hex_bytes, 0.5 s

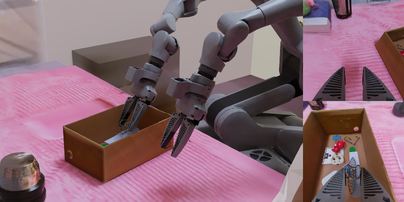R -91 753 1583, -42 82 -38, -66 0 75, 45. L 55 682 1275, -43 87 -23, -48 0 88, 53. Camera 833, 0 38 92, 100 0 0

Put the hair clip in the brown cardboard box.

7FE7FD807800800800F598008008008008008008D8
